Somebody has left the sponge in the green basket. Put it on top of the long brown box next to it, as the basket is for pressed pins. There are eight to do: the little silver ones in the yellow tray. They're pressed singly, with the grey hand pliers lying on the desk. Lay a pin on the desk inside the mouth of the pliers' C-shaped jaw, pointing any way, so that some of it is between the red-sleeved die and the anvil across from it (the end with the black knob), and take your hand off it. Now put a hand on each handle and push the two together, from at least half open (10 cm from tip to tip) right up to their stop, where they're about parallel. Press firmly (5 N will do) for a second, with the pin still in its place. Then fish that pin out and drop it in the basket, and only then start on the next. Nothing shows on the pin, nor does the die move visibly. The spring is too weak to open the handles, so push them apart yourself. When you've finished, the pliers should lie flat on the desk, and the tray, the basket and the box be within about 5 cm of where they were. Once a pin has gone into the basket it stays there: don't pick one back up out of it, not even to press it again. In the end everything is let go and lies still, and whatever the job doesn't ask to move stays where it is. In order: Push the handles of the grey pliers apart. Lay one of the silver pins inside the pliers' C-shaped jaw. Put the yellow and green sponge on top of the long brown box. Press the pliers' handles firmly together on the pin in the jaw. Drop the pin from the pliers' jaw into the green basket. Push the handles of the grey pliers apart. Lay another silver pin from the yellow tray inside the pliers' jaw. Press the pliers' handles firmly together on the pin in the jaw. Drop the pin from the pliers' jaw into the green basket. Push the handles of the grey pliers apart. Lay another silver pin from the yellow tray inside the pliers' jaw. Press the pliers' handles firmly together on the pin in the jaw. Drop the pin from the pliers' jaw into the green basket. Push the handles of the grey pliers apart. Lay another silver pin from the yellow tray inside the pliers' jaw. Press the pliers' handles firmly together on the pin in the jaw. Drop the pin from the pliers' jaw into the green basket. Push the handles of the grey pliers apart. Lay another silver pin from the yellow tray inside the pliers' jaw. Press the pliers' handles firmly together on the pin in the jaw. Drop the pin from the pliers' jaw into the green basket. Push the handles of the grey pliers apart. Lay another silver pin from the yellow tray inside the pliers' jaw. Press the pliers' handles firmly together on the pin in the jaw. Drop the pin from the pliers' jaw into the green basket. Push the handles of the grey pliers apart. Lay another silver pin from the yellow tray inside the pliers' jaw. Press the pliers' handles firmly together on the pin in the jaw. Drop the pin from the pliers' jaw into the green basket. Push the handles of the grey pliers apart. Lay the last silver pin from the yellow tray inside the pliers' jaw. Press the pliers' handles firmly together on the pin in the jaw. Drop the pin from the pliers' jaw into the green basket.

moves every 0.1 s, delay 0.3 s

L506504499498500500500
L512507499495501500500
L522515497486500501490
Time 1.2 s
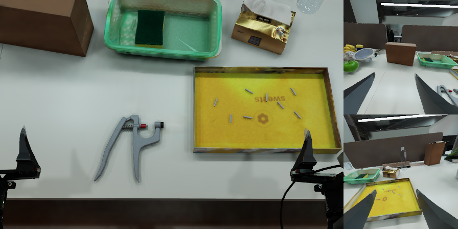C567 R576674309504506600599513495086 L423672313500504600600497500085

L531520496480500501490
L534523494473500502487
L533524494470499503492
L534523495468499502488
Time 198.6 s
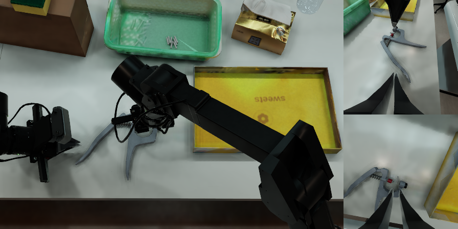C567 R490704324486597518597510523015 L452708314574566514519500402000

R486494482524460520505
R486494481524461520507
R486493480524461521505
R487494479523463520508
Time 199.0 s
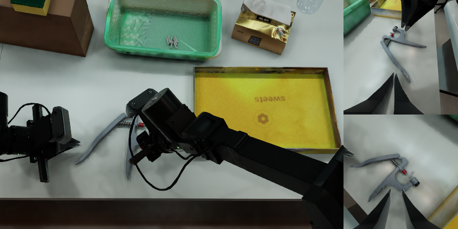C567 R488705315454585526572519566024 L452708314574566514519500402000

R488495478522465519506
R490499483516477513500
R492505487509488508500
R495503493504496504500
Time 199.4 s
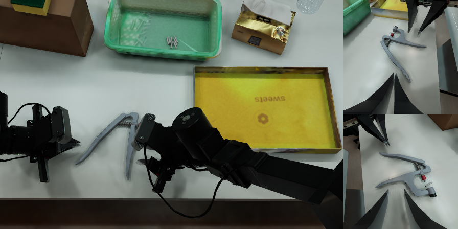C567 R486706307426565517532511594033 L452708314574566514519500402000

R496499496502497502500
R497496498501498502500
R497497498
R497498498
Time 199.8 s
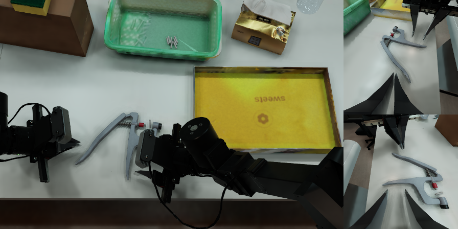C567 R484708304419558513518504598035 L452708314574566514519500402000

R498497498
R498498499
R499499499
hold
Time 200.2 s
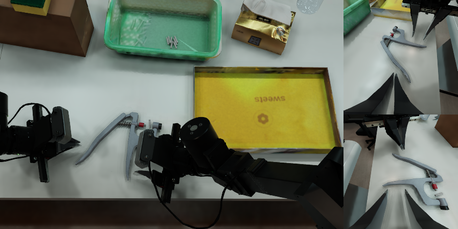C567 R484708304419557512517504598035 L452708314574566514519500402000

hold
hold
hold
R498505500 L502506499
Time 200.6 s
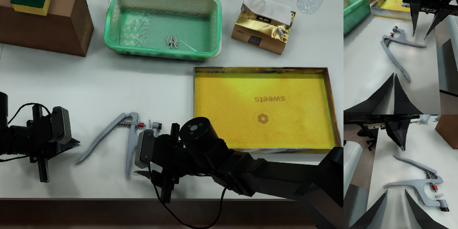C567 R483707303418556512517504599035 L452708314574566514519500402000

R497510500 L503512499500501500500
R495511500500499500500 L508515496500502499500
R494509501 L512513494500502499500
R495505501 L517507490501507497500
R497500501 L519501487501511495500
R499498502 L522499484500513494500
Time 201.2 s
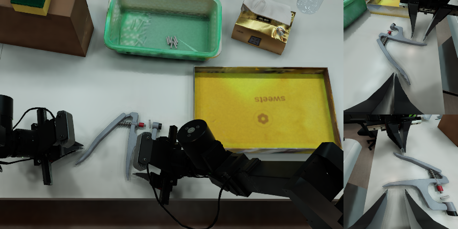C567 R482711303418557511516504599035 L454712313574566512517500401000

R499499502 L524498484500513494500
R499499502 L522498487500512495500
R499499502 L518497491500510495500
R496497500501500501500 L513496492499507495500
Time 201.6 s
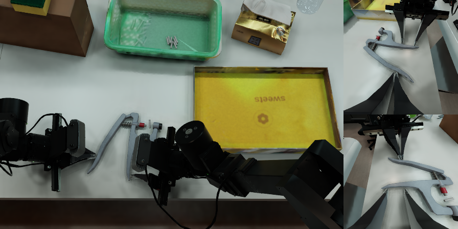C567 R481712303418557510515504599035 L461713309578562503504499400000

R494495499502499502500 L510495492498504495500
R492494498502498503500 L508496492498502495500
R491493498502497504500 L509496492498502495500
R491493498502497504500 L509495492498502495500
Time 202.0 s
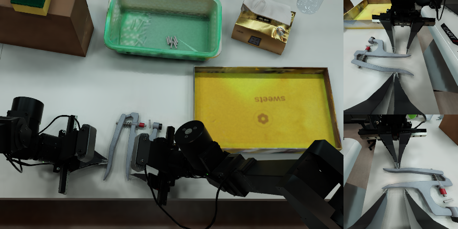C567 R481712303418556510515503599035 L467713306581558494493499400000

R491492498502497504500 L508496492498502495500
R491492498502497504500 L508496492498503495500
R492492498502497504500 L508496492497503496500
R491492498502497504500 L508495493498502496500
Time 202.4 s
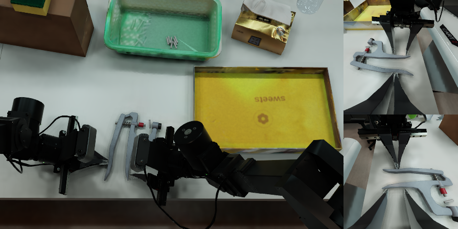C567 R481712303418556511515503599035 L467712306582557494493500400000

R491492498501497504500 L508496493498502496500
R492492498501497504500 L508496493498502496500
R492491497502497504500 L508496492498502496500
R492492497502497504500 L508496492498502496500
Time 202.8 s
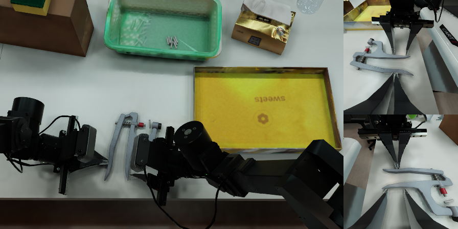C567 R481712303418556511515503599035 L467712306582557494493500400000

R492492498502497504500 L508496492498502496500
R491491498502497504500 L508496492498502496500
R491491497502497504500 L508496492497502496500
R492491498502497504500 L508496492497503496500
R492491498502497504500 L508496493497503496500
R491492498502497504500 L508496493498502496500
